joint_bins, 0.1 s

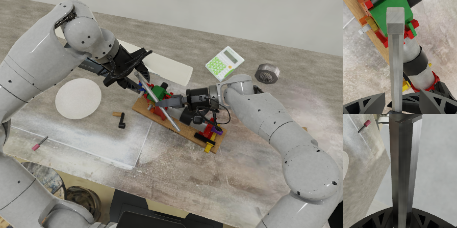R joints 27 -66 -50 -78 -38 -38 -62, 422 80 273, -28 94 -19, -42 5 90, 12. L joints -51 -48 36 -81 129 18 81, 448 142 326, 7 -43 -90, 67 -64 36, 37. Camera 105 -29 965, 38 9 -92, 23 -97 0

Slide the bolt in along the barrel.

128 128 128 128 128 128 128 0 127 126 135 125 127 130 120 102
